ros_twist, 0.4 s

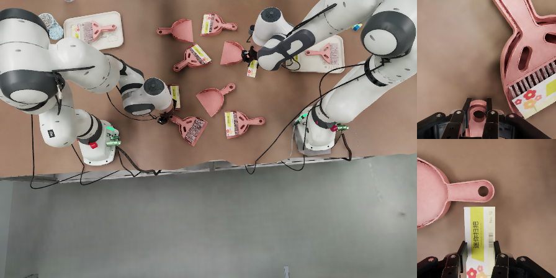R 285 -246 70, 1 0 -100, -28 -96 0, 39. L 65 182 16, 0 0 -100, 84 -54 0, 24. Camera -315 8 1161, 22 -1 -98, -7 -100 -1

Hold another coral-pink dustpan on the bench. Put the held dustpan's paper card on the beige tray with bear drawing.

right_twist: {linear: {x: 0.058, y: -0.136, z: 0.001}, angular: {x: -0.02, y: 0.02, z: 0.09}}
right_gripper: {position: 0.000}
left_twist: {linear: {x: 0.000, y: 0.000, z: 0.000}, angular: {x: 0.00, y: 0.00, z: 0.00}}
left_gripper: {position: 0.000}
